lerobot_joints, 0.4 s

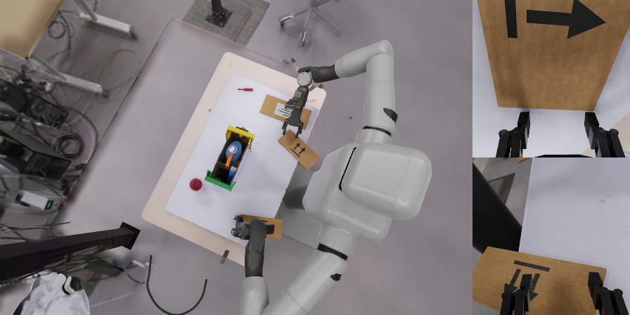R joints 53 74 -105 -84 58 -26 66, 212 -230 61, -17 90 -41, 95 3 -32, 56. L joints -79 70 126 -126 47 7 -59, 273 278 17, 25 10 -96, -37 93 0, 55. Camera 313 192 1240, 8 -17 -98, -91 -42 0
{"right_j1.pos": 53.0, "right_j2.pos": 74.0, "right_j3.pos": -105.3, "right_j4.pos": -83.7, "right_j5.pos": 58.3, "right_j6.pos": -25.7, "right_j7.pos": 65.7, "right_grip.pos": 77, "left_j1.pos": -79.3, "left_j2.pos": 70.3, "left_j3.pos": 125.7, "left_j4.pos": -126.4, "left_j5.pos": 47.1, "left_j6.pos": 7.3, "left_j7.pos": -59.0, "left_grip.pos": 76}

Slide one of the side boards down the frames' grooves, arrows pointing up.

{"right_j1.pos": 39.4, "right_j2.pos": 75.5, "right_j3.pos": -110.1, "right_j4.pos": -81.8, "right_j5.pos": 84.8, "right_j6.pos": -30.9, "right_j7.pos": 69.9, "right_grip.pos": 77, "left_j1.pos": -75.9, "left_j2.pos": 72.3, "left_j3.pos": 126.3, "left_j4.pos": -131.0, "left_j5.pos": 47.2, "left_j6.pos": 17.3, "left_j7.pos": -61.4, "left_grip.pos": 77}
